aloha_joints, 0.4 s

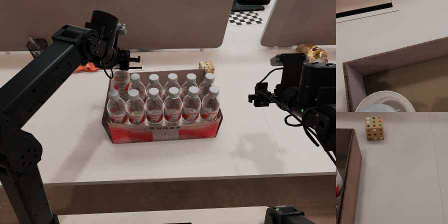R joints 3 52 62 -39 0 0, 305 -290 292, 86 4 -50, 5 -100 -1, 55. L joints -21 106 110 -49 -12 -9, 478 136 254, 69 -9 -72, -15 -99 -2, 32. Camera -119 8 714, 64 -4 -77, -5 -100 1
[-0.371, 1.854, 1.912, -0.854, -0.209, -0.157, 0.37, 0.052, 0.914, 1.088, -0.679, 0.002, 0.000, 0.63]

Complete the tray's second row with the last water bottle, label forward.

[-0.391, 1.718, 1.731, -0.744, -0.230, -0.181, 0.00, 0.052, 0.914, 1.088, -0.679, 0.002, 0.000, 0.63]
